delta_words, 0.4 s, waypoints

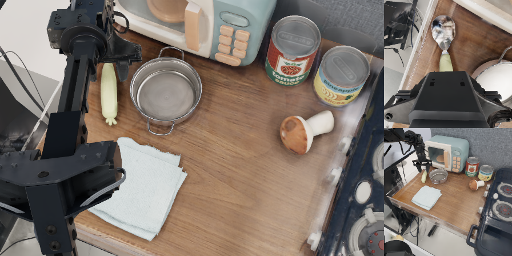R -117 729 409, 1 100 0, 100 -1 3, 31. Camera 770, 0 91 40, 100 0 0

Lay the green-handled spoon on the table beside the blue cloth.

R left 3 down 20 away 6 tipaway 1 ccw 1 tipleft 1 close 1
